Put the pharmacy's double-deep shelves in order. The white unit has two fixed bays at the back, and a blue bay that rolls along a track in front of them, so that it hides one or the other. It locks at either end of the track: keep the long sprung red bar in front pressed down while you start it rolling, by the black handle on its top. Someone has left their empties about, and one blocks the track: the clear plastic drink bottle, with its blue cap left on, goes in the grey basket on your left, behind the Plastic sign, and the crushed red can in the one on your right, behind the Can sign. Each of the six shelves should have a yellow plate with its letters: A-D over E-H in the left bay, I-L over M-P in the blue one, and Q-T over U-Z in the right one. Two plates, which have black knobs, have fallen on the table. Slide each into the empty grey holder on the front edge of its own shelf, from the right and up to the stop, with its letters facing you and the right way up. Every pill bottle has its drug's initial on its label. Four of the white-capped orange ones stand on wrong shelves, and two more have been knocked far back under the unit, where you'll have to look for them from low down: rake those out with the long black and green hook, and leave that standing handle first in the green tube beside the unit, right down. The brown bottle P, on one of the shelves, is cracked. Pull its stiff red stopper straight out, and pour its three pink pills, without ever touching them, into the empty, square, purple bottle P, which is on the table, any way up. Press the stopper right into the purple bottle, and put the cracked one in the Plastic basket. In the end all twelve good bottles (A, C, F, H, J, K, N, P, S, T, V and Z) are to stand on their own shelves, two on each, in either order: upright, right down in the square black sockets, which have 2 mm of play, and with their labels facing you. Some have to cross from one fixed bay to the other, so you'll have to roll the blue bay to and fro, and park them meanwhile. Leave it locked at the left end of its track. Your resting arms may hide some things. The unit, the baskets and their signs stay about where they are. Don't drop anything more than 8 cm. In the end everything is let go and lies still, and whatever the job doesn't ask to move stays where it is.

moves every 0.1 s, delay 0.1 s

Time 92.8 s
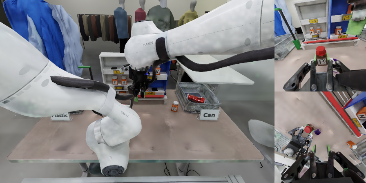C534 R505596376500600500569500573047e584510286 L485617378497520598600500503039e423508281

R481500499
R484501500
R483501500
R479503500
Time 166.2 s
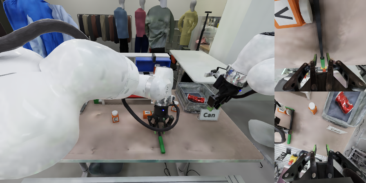C534 R597598362494598517593500536043e644517239 L535638354500597474600501503042e458530288

L501504500500500500460
L502503500500501500460
L502502501500500500461
L501501501500500499471
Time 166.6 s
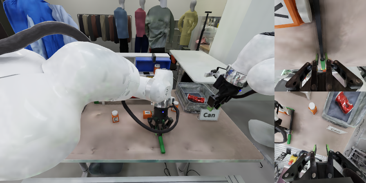C534 R598598362494598517593500536043e643517239 L535639354500597474600501503019e459531288

L501500501500500499481
L501501501500500500490
L501501500500500500490
L501501500500500500490
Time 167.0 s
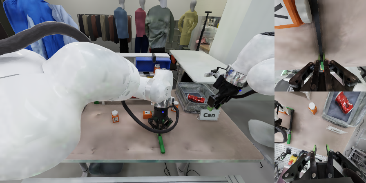C534 R598598362494598517593500536043e643517239 L535639354500597474600500503011e458531288

L500487500
L500474500
L494464502501500501490
L488466504503499502490
L479478507506497503490
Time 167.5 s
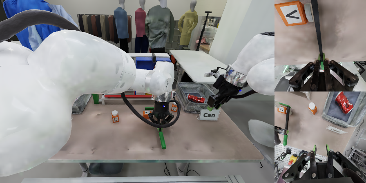C534 R598598362494598517593500536043e643517239 L534629355500597476600501503010e455527287

L474484507509497504490
L470488509510497504490
L470488509510496503490
L469489509510496503490
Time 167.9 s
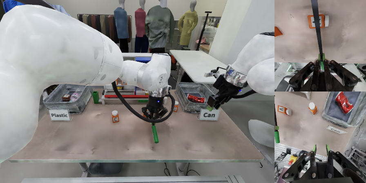C534 R598598362494598517593500536043e643517239 L524622359496599488600505508010e448520283

L469489509510497504490
L470488509510497504490
L470488510510496504490
L469489510510496504490
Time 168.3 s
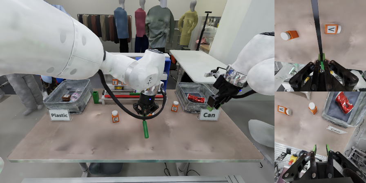C534 R598598362494598517593500536043e643517239 L512617363490600502599509514010e438513279

L469489510510496504490
L470488510510496504490
L469488509510497504490
L470488510510497503490
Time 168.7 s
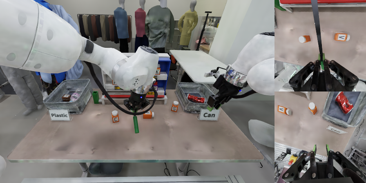C534 R598598362494598517593500536043e643517239 L499613368484597515597513521010e428509278

L470489510510496503490
L470489510510496504490
L470489509511497504490
L470489509510497504490
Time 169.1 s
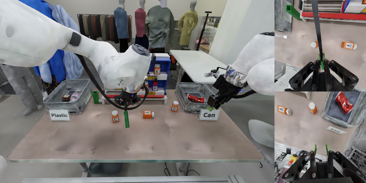C534 R598598362494598517593500536043e643517239 L486608373477593528595514529010e417506278

L469489509510496503490
L469488511510496504490
L471488509510497504490
L471489509510497504490
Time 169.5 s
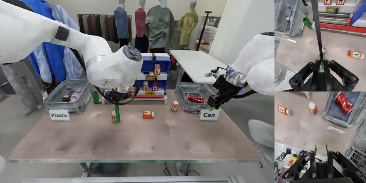C534 R598598362494598517593500536043e643517239 L474603378471587540592515536010e406505278

L470488510510496504490
L469489510510496504490
L470488510510497504490
L470489509510497503490
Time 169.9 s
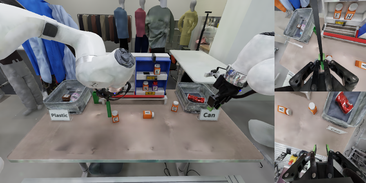C534 R598598362494598517593500536043e643517239 L461598382463578551589515543010e398505276

L470488509510496503490
L470489511510497504490
L471489512510497504490
L472490513510496504490
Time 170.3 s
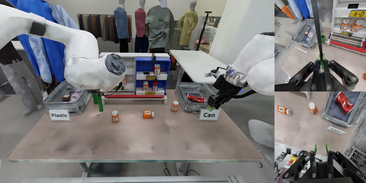C534 R598598362494598517593500536043e643517239 L449593387456568559586512549010e392505274

L473489515510496504490
L476491519510497504490
L477493521510497504490
L480495526510496504490
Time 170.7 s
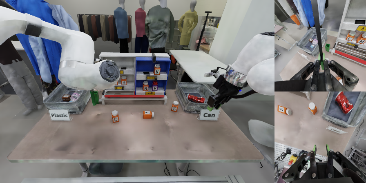C534 R598598362494598517593500536043e643517239 L436588395448554566582509556010e393505274

L485497529510497504490
L491499533510497504490
L494500533510497504490
L498500520506498502490
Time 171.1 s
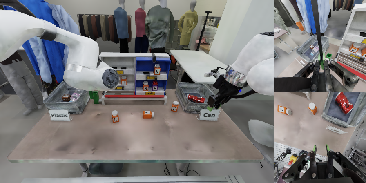C534 R598598362494598517593500536043e643517239 L431587406443542570579506561010e400505276

L500501517505498502490
L498500518505498501490
L498501523506498503490
L501502513504499502490
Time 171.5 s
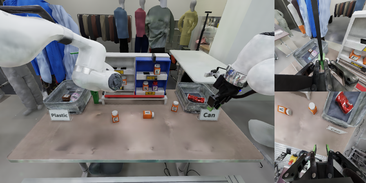C534 R598598362494598517593500536043e643517239 L431587414439535571577503564010e410505280

L500499509503499501490
L499498509503499500490
L499500511503499501490
L500502509503499501490
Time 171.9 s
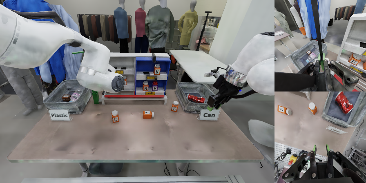C534 R598598362494598517593500536043e643517239 L431587419438531572576501565010e416507283

L499500508503499501490
L498498509502499501490
L499500509502499501490
L500500507
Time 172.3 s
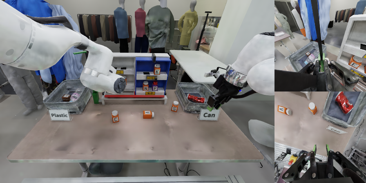C534 R598598362494598517593500536043e643517239 L431588422436527572575500566010e421508284

L500500503
hold
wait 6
L500505500
L500509500
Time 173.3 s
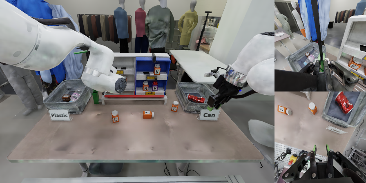C534 R598598362494598517593500536043e643517239 L431588423436527572575500566011e423509285

L500512501
L500511501
L500512501
L501513501
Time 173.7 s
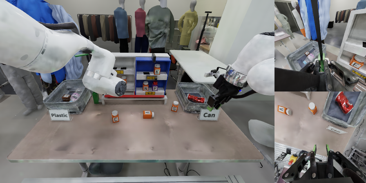C534 R598598362494598517593500536043e643517239 L431592423436527572575500566011e425510286

L500519501
L500524501
L500525501
L501521502
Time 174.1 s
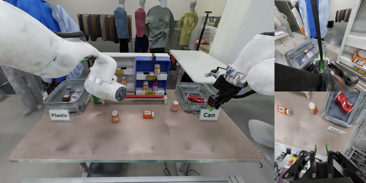C534 R598598362494598517593500536043e643517239 L430600423436527572575500567011e429512288

L501515502
L500512502
L500510502
L501509502
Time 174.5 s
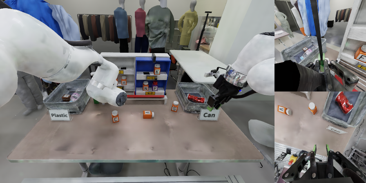C534 R598598362494598517593500536043e643517239 L431606423436527572575500567011e433514290

L501508501
L500505501
L500505501
L500507502
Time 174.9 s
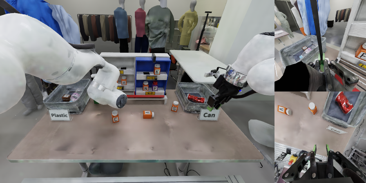C534 R598598362494598517593500536043e643517239 L431609423436527572575500567011e435515291

L500509501
L501506501
L501503501
L500503501
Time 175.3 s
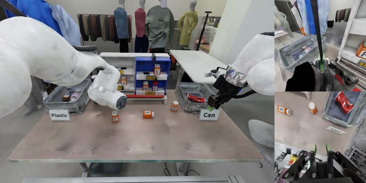C534 R598598362494598517593500536043e643517239 L431611423436526572575500567011e436516292

L500503501
L500503501
L501503501
L501503501
L501503500
L500503500
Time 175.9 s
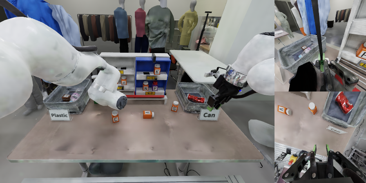C534 R598598362494598517593500536043e643517239 L431611423436526572575500567011e436516292

L500503500
L500503500
L500503500
L500503500
L501502499500500500530
L501502499500500500530
L501502499500500500529
L499499500501500500519
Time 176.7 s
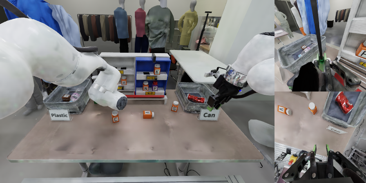C534 R598598362494598517593500536043e643517239 L431612423436526572575500566026e437516292

L508495490501500500510
L516492481
L522492473500501500522
L519495473499502500523
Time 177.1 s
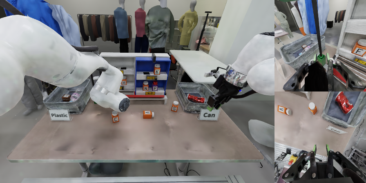C534 R598598362494598517593500536043e643517239 L436610418437526573575499566042e435515290

L517499474498503500520
L518500474499505500510
L519502474499506500500
L517503474499506500500
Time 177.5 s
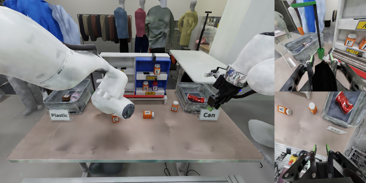C534 R598598362494598517593500536043e643517239 L445610408441527576579500561063e431511285

L517502474499506499500
L518501474500506499500
L518502474500506500500
L518503475499506500500
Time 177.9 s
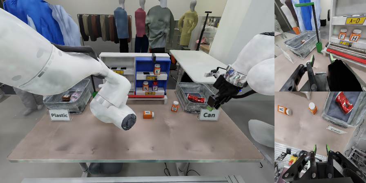C534 R598598362494598517593500536043e643517239 L453611397449529581585500553063e426509281

L519503475499506499500
L517503475499506499500
L517504474500506500500
L518506474500506500500
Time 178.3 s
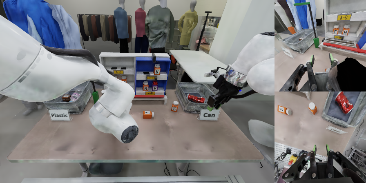C534 R598598362494598517593500536043e643517239 L461613387457531585589500545063e423507278

L518507475499506500500
L517508477499506499500
L508505487500503499500
L507507489500503500500
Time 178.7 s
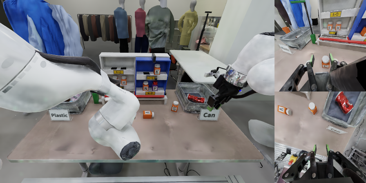C534 R598598362494598517593500536043e643517239 L469616377464532588593500538063e422507275

L508509489499504500500
L511512486499504500500
L506507492
L504506496500501500500
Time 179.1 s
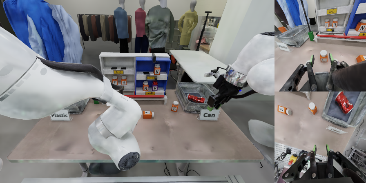C534 R598598362494598517593500536043e643517239 L472620372469533589594500533063e423507275

L504506495500502499500
L504507494
L503506495500502500500
L503505496
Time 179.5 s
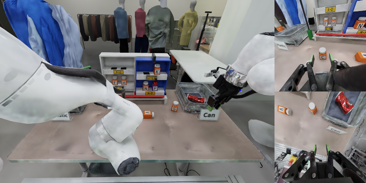C534 R598598362494598517593500536043e643517239 L474622371471534589595500531063e425507275

L504505496500502500500
L503506496
L502505497
L501502499
